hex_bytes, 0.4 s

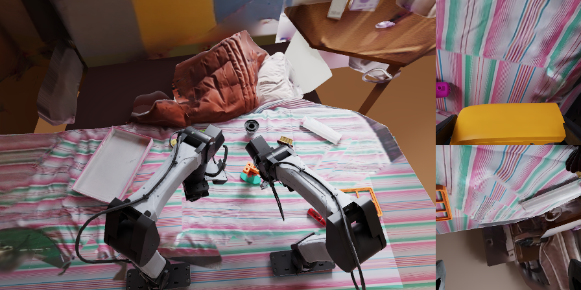R 245 784 393, 64 65 41, -37 -20 90, 93. L -102 770 312, -20 98 -6, 29 1 -96, 71. Camera 943, -2 85 52, 100 2 0

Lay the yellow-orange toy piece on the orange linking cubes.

64374996297A7C49D90B29637A37988977E7A5B559
